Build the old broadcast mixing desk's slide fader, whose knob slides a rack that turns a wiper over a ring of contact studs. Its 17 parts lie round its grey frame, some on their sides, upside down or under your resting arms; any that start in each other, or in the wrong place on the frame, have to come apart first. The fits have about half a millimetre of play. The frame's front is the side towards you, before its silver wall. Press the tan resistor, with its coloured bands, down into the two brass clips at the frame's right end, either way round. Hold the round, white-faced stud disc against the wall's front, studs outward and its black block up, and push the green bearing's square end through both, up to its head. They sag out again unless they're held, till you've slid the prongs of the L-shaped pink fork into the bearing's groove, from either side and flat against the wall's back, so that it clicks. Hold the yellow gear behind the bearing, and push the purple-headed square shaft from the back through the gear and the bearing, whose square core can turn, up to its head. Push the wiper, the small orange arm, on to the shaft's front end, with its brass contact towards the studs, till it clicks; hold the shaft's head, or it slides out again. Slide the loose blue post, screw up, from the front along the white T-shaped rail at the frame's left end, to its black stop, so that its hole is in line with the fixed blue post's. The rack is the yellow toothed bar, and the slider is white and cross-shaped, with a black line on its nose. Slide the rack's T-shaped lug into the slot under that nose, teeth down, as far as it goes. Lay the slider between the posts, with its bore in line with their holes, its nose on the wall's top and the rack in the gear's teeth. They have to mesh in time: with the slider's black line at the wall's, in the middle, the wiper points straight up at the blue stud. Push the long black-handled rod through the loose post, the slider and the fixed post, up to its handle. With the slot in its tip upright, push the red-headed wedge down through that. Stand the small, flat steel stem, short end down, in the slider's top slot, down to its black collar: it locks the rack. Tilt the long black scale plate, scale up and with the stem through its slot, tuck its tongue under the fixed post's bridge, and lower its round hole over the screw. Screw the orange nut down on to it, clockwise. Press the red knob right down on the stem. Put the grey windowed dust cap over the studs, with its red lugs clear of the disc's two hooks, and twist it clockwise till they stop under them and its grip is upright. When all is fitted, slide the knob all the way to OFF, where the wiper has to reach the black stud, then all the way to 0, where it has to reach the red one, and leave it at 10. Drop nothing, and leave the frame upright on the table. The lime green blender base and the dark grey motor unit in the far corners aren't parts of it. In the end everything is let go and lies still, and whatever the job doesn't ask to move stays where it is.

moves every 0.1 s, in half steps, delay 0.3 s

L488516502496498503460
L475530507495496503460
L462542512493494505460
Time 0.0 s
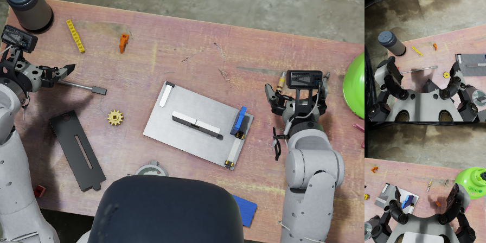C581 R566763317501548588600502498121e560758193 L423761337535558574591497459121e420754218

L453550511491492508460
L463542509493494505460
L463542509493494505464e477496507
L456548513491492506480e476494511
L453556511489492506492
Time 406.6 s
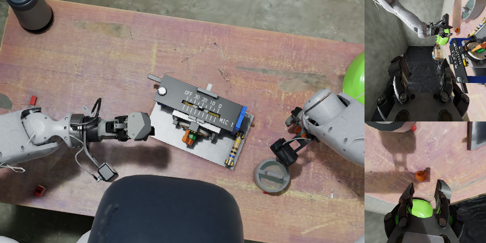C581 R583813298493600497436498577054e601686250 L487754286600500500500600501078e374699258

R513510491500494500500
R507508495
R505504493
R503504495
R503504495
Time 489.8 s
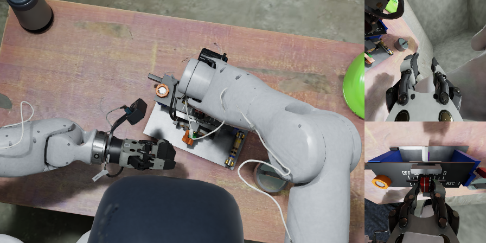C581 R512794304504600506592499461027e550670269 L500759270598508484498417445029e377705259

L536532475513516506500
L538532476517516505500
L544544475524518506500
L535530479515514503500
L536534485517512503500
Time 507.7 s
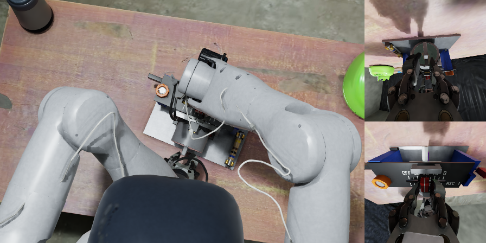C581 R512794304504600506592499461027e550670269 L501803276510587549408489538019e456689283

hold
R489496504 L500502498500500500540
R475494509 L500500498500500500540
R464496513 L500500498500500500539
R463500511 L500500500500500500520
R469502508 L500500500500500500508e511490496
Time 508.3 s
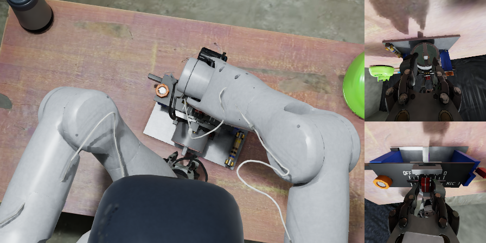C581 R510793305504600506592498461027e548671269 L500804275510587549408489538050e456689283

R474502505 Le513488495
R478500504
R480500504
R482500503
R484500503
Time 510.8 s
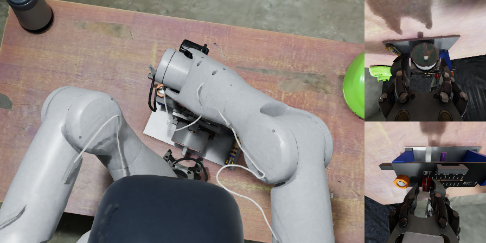C581 R501793308504600506592499462027e542674269 L500804275510587548408489538070e458688283

R555498487
R557498487
R558500484
R558500484
R556500485
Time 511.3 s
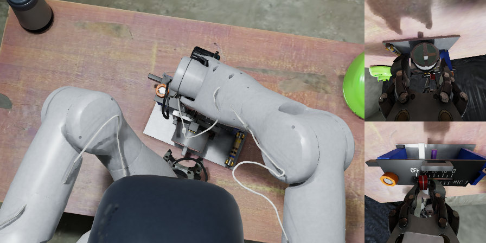C581 R509793303502600506593500462027e549670269 L500804275510587548408489538070e458688283

R551500488
R541500492
R536500495
R532500496
R530500496
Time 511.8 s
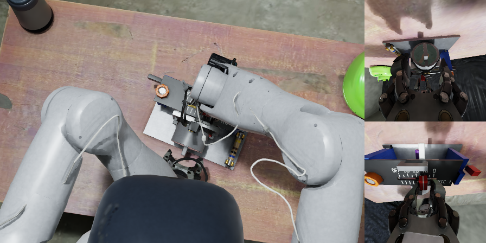C581 R519793300503600506592500462027e555667268 L500804275510587548408489538070e458688283

R528500497
R522500498
R524500497
R526500497
R524500497
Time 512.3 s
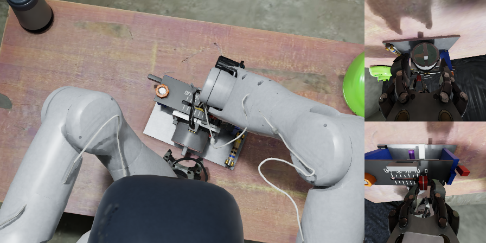C581 R522793298503600506592500462027e558666267 L500804275510587548408489538070e458688283

R516500499
R513500502
R513500502e510504500
R513500502e510504500
R510502500
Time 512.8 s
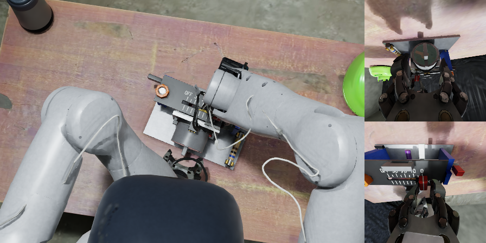C581 R524793298503600506592500462027e559665267 L500804275510587548408489538070e458688283

R510502500
R510502500
R510502500
R510502500
R510502500
R508500500
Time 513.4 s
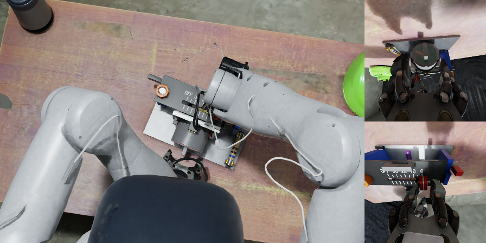C581 R524793298503600506592500462027e560666267 L500804275510587548408489538070e458688283

R506500501
R506500501
R506500501
R506500501
R506500501
R506500501
R506500501
R506500499
R506500499
R506500501
R495500505
R484500509
R474500511
R465500509
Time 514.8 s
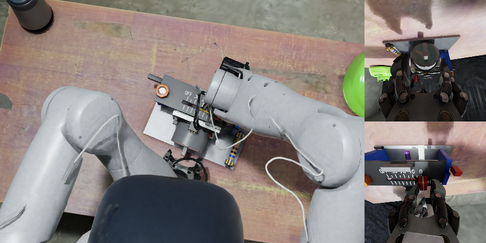C581 R525793298503600506592499461028e560666267 L500804275510587548408489538070e458688283

R471500506
R474500503
R476500503
R472500503
R476498503
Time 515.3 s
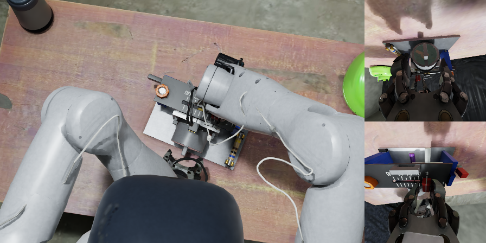C581 R522793301505600506592497461027e557667268 L500804275510587548408489538070e458688283

R474498503
R474498505
R474498503
R482500500
R485500499
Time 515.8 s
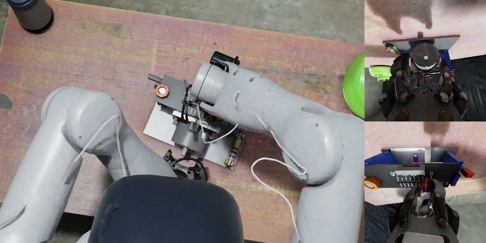C581 R519793302505600506592497461027e555668268 L500804275510587548408489538070e458688283

R485498499
R485498499
R487498498
R487498498
R487498498
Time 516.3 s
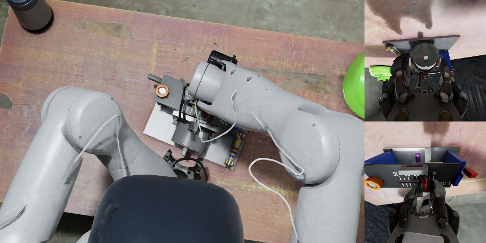C581 R518793302505600506592497461027e554669269 L500804275510587548408489538070e458688283

R487498498
R487498498
R487498498
R492500500
R492500500
R494500499
R496500499
R496500499
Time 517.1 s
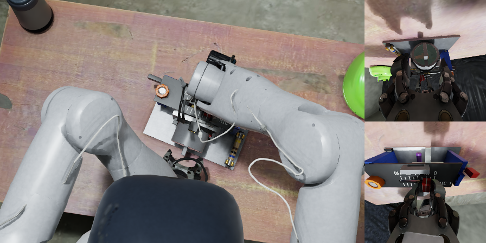C581 R517793302505600506592498461027e554669269 L500804275510587548408489538070e458688283

hold
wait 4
R505496495500500500510 L488492502
R513490491500500500510 L474484503
R516472497500500500505 L467480507
R520458506 L467480509
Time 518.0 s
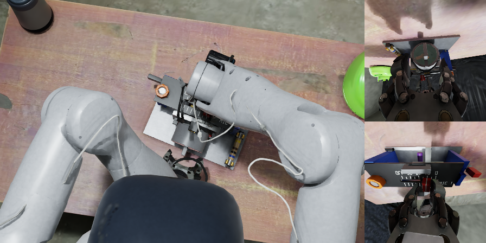C581 R516793301504600506592499462031e554668268 L499803275510587548408489539070e457687283

R520450508 L467478509
R522450506 L467480509
R520466508 L479488506
R522474508 L487490505e504478499
R525474503e498472488 L491492504e505478497
